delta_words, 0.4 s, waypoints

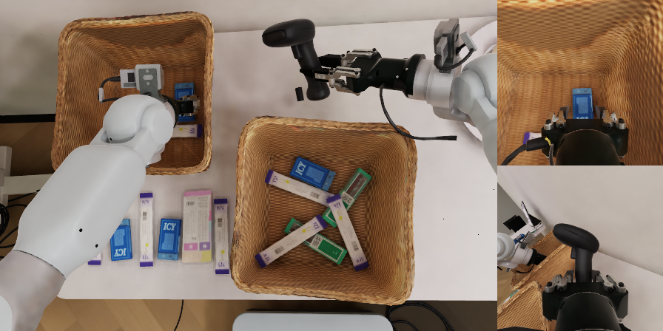R 35 725 288, -87 40 29, 48 52 71, 35. L -237 876 279, -1 91 40, 100 1 1, 55. Camera 905, -10 98 15, 99 10 0

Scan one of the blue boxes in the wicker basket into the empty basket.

R right 0 tipaway 0 close 35 L left 1 up 63 away 1 tipaway 0 close 5
